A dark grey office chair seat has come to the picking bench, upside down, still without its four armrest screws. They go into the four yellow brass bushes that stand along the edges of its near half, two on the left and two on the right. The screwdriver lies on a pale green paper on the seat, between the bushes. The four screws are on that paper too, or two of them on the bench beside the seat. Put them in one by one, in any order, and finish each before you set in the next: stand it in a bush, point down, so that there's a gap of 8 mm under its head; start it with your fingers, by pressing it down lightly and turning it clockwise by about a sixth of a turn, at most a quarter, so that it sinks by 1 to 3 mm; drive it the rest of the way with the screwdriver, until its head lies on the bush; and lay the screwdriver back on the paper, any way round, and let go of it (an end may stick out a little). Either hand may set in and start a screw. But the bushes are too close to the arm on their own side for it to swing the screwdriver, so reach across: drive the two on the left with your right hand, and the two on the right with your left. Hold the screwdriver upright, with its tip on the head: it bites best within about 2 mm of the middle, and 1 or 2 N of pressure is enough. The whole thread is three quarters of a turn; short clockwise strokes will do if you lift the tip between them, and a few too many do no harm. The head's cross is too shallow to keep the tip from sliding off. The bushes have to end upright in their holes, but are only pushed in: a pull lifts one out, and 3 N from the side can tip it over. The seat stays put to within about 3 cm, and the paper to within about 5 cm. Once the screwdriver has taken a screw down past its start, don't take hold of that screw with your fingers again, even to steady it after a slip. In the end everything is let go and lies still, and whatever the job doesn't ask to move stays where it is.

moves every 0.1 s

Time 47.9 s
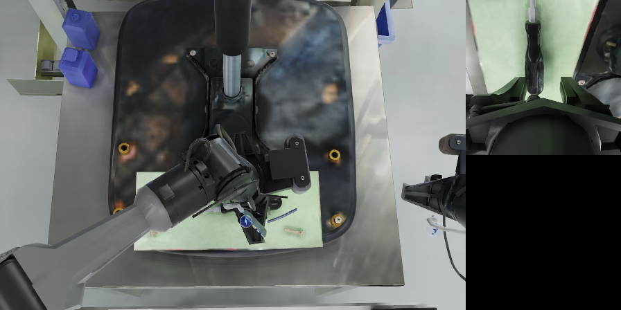C573 R579701303505587549401499511023 L511708300529595509487495599038

L498479490
L498479490
L497481491
L497485492
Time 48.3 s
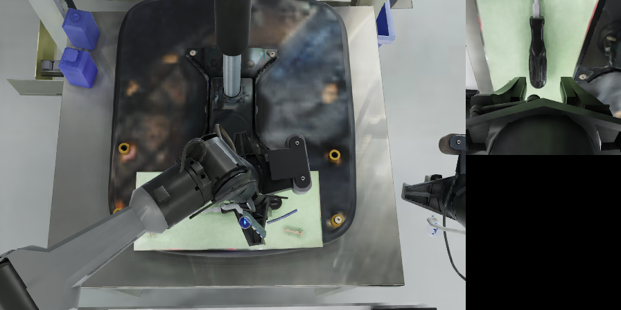C573 R579701303505587549401499511023 L511704299531595508487495599038

L497492495
L498497497
hold
hold
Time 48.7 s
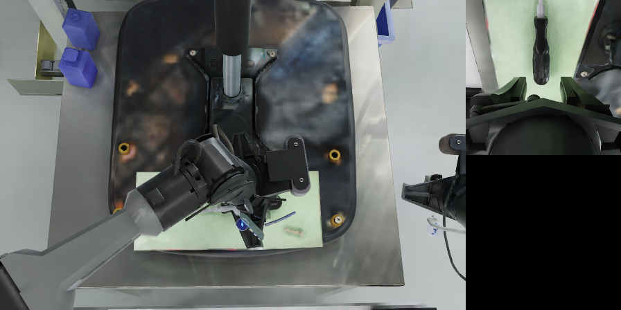C573 R579701303505587549401499511023 L511702298531595508488496599038

hold
L501510500499500502500
L501519500498500504500
L501518500498500504500
L501523501497500505500
L501524501497499505500
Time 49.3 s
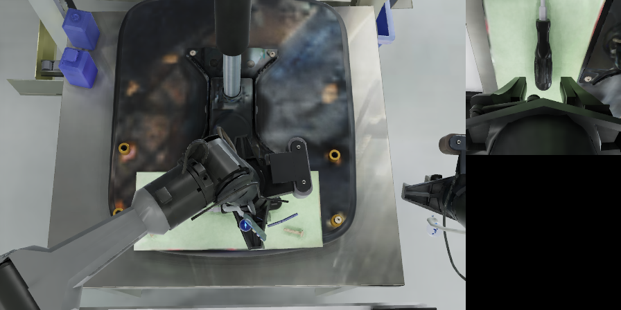C573 R579701303505587549401499511023 L511706297528596506488497599038

L501524502498499505500
L500519501499500504500
L500516502499499503500
L500515503499499503500
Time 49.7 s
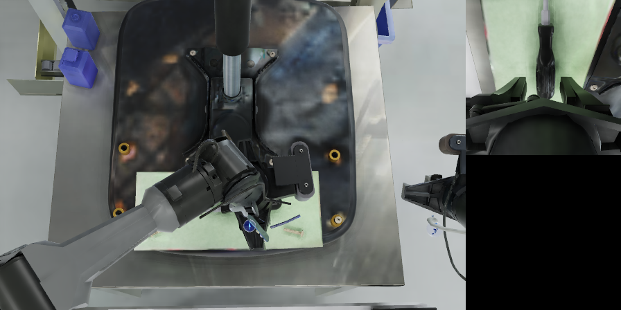C573 R579701303505587549401499511023 L511710297525597504489499599038

L500516503499499503500
L500516503499499503500
L500515503499499503500
L500514503499499503500
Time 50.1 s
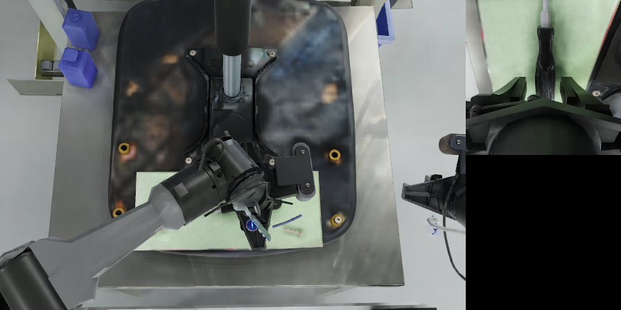C573 R579701303505587549401499511023 L512713297523597502489500599038

L500513503500499503500
L499510502
L499507502
L499506503
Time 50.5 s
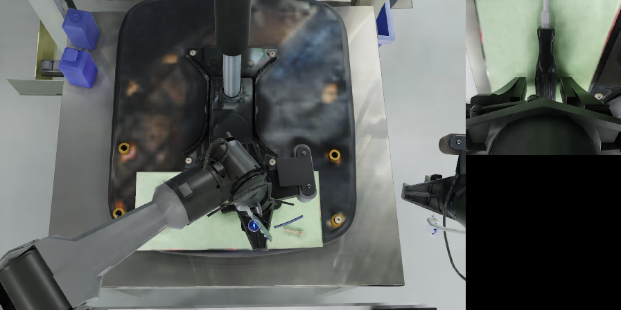C573 R579701303505587549401499511023 L512714297522597502489501599038

L499507503
L499507503
L499506502
L499504501
L499504500
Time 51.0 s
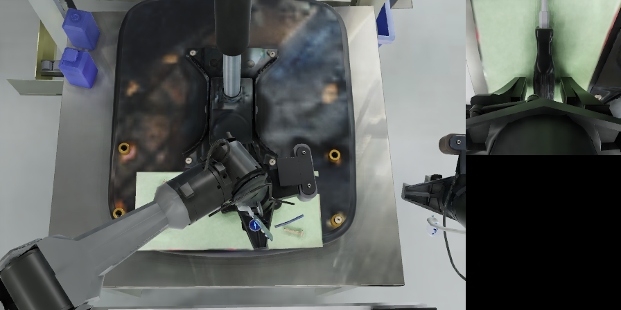C573 R579701303505587549401499511023 L512715297522598503488500599038

L499503500
L499503500
L499502500
L499502500
L499502500
L499502500
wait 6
L499501500499500500461
L499501500499500500461
L499501500499500500476
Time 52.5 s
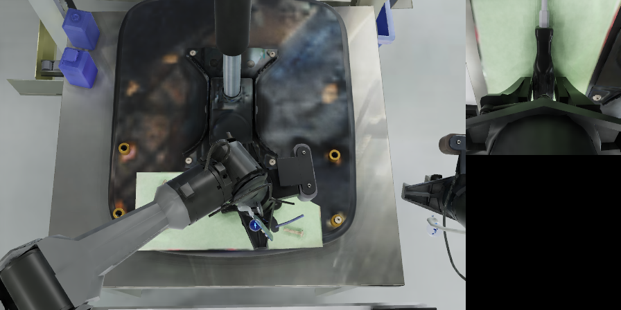C573 R579701303505587549401499511023 L512715297522597503488500599025

L499501500500500500476
L499501499500501501476
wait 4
L500489500500500499490
L500477501501500498490
L505466502504498492490
L511456502507496486490
L518450504510494479490
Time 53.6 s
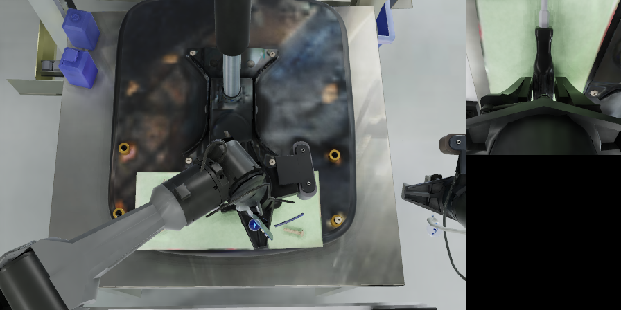C573 R579701303505587549401499511023 L512711298525597505486498599025

L524447505513493475490
L528449503513493474490
L530451502513493473490
L530450503513494472490
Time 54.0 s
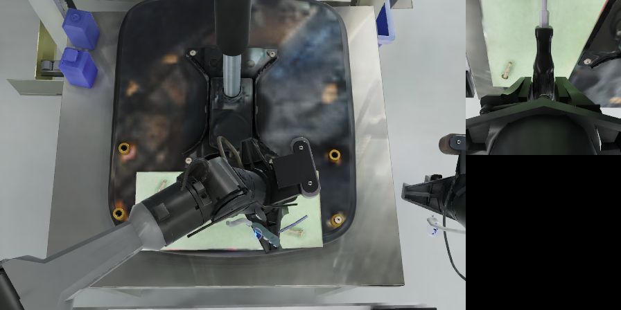C573 R579701303505587549401499511023 L519703298543589518477491597025

L530449504513494471490
L530447505513494471490
L530445505513494470490
L529443504513495469490
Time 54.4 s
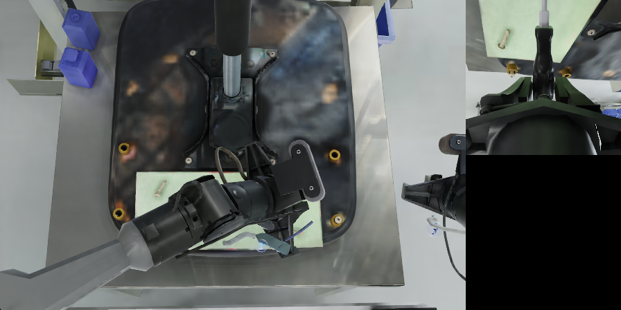C573 R579701303505587549401499511023 L525697298558576529468488594025

L529441504514496468490
L526448504513497469490
L523456504512497471490
L523452503512498469490
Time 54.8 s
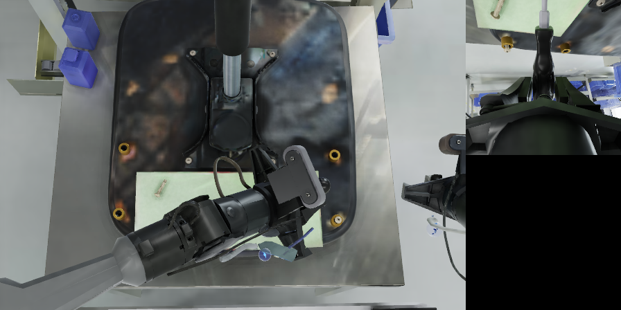C573 R579701303505587549401499511023 L530693299570561538462487592025

L525447501511499467490
L526443499510501465490
L525439497510501465490
L521437497509502467490
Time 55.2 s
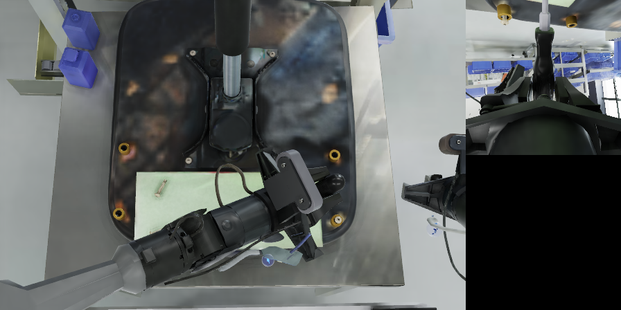C573 R579701303505587549401499511023 L536688299581541542458491590025

L518436497509502470490
L515435498509502472490
L514432496510503472490
L513434495509504470490
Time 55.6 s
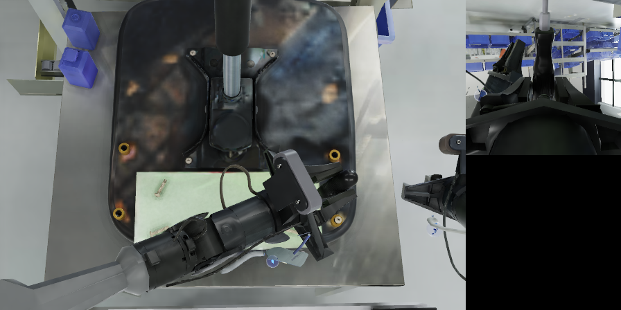C573 R579701303505587549401499511023 L539681299587525542457495590025

L512436495509504467490
L510446495508504469490
L506454496508504473490
L503456496507503478490
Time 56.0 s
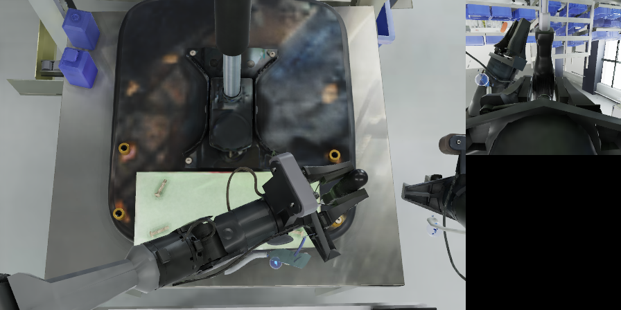C573 R579701303505587549401499511023 L543679298591510540459501591025

L501455497507502482490
L500453498507501484490
L499452498507501484490
L499453498507501485490
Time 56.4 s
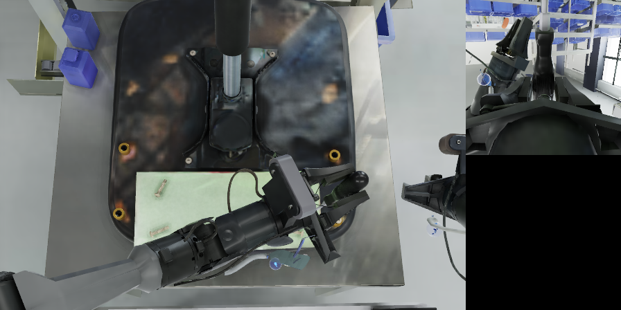C573 R579701303505587549401499511023 L543680298591508540460501592025

L499453499507501485490
L499457499506501486490
L499464498505501489490
L499474498503500492490
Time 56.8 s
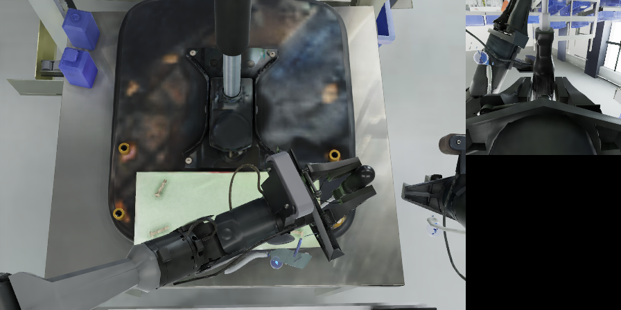C573 R579701303505587549401499511023 L543671298592497539461501592025

L499486499502500496490
L499496500
hold
L500502500
hold
hold
L500502501
L500502501
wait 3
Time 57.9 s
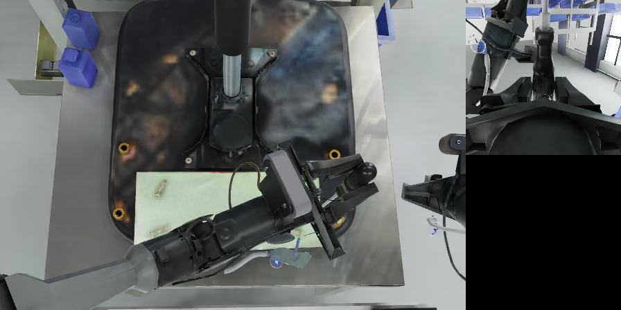C573 R579701303505587549401499511023 L543668298592494539461501592025

L503502498498508500490
L506503495497516500490
L509503492495522500490
L512505489494525500490
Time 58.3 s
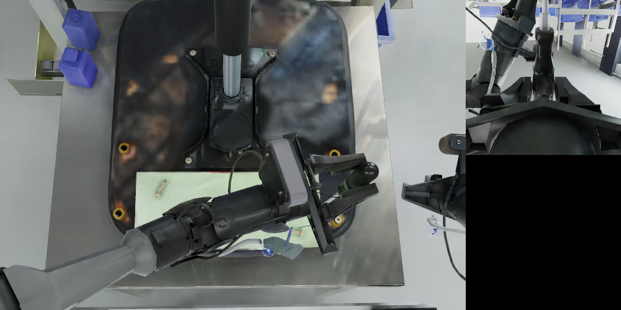C573 R579701303505587549401499511023 L544668297597494525475503597025

L513506489494524500490
L511507490494522500490
L509506493494516501490
L508506497493515501490
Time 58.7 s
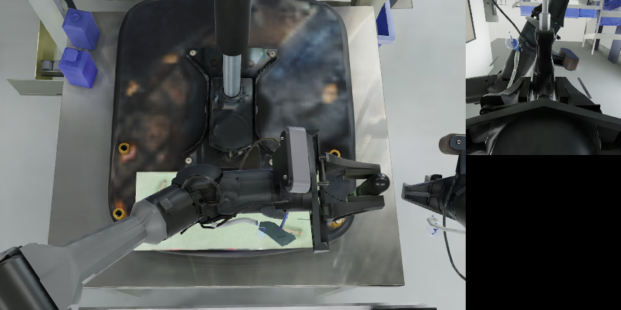C573 R579701303505587549401499511023 L547668293600493501500506600025

L508505499493514501490
L508505500493513501490
L505505504493506501490
L503504507494501501490
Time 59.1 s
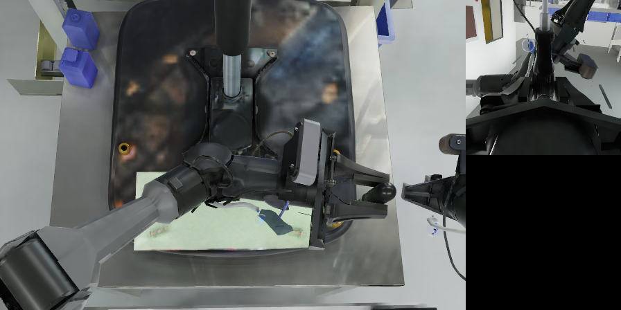C573 R579701303505587549401499511023 L549669290599493484516509598025

L503502510495497500490
L503501512495496500490
L503501512495495500490
L503502512495495501490
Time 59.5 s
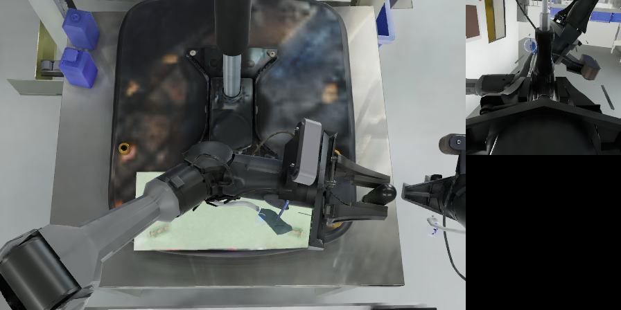C573 R579701303505587549401499511023 L549669290598493483517510598025

L502502511495495501490
L502502510497495501490
L501501507498497501490
L501501504
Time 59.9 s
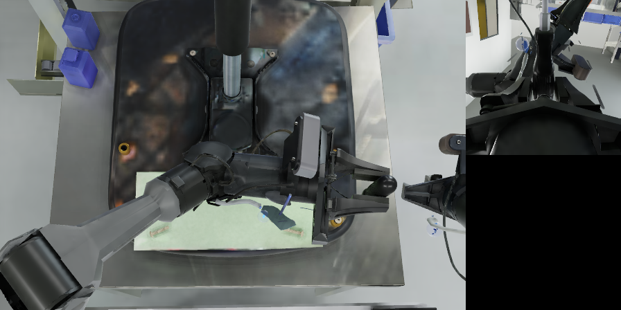C573 R579701303505587549401499511023 L550669293599493488513513598025

hold
hold
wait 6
L497496501
L495492504501500501490
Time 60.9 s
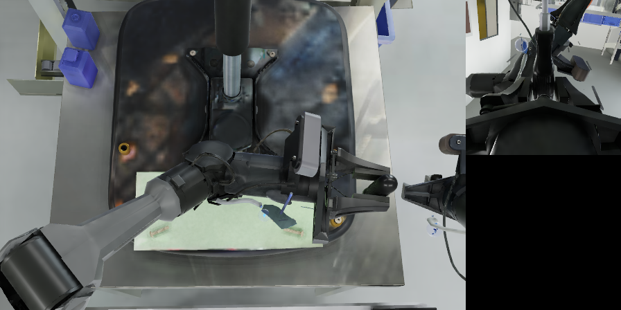C573 R579701303505587549401499511023 L550669293599493488513514598025

L493488506
L492485506501499501490
L494487503
L496490501
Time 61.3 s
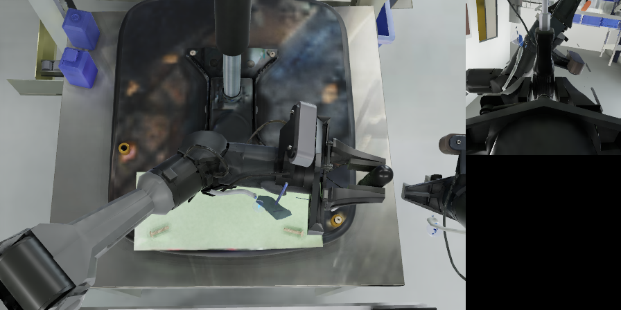C573 R579701303505587549401499511023 L548667295599495488513514598025

L497494501
L498495500
L498495500
L499495500
